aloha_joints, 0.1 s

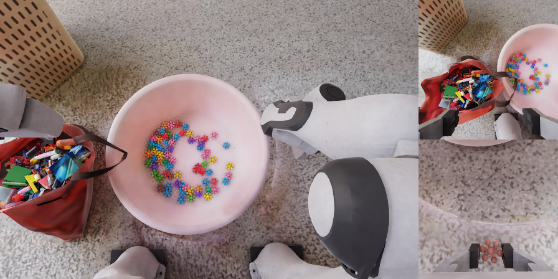R joints 5 19 -12 -144 22 155 -79, 429 -295 56, -9 9 -99, 99 13 -8, 26. L joints 7 -39 9 -139 7 101 58, 329 341 442, 0 2 -100, -2 -100 -2, 77. Camera 190 -10 871, 27 -1 -96, -2 -100 0
[0.116, -0.683, 0.151, -2.433, 0.118, 1.756, 1.014, 0.99, 0.083, 0.337, -0.210, -2.510, 0.376, 2.707, -1.378, 0.34]

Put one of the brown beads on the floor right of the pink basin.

[0.116, -0.683, 0.151, -2.433, 0.118, 1.756, 1.014, 0.99, 0.022, 0.436, -0.147, -2.465, 0.441, 2.765, -1.460, 0.28]
